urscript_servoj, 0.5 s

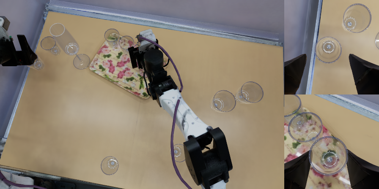R joints 32 143 108 16 3 0, 587 53 70, 82 46 -34, 49 -87 0, 63. L joints 24 111 88 -24 10 11, 470 489 119, 67 12 -73, 17 -99 0, 82. Camera 234 -11 757, 24 4 -97, 16 -99 0
servoj([0.5555, 2.4914, 1.8888, 0.2810, 0.0479, 0.0015]) # right
rq_move(64) # right
servoj([0.4129, 1.9309, 1.5349, -0.4182, 0.1811, 0.1911]) # left
rq_move(3) # left

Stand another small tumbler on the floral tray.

servoj([0.5555, 2.4914, 1.8852, 0.2850, 0.0456, 0.0015]) # right
rq_move(12) # right
rq_move(1) # left
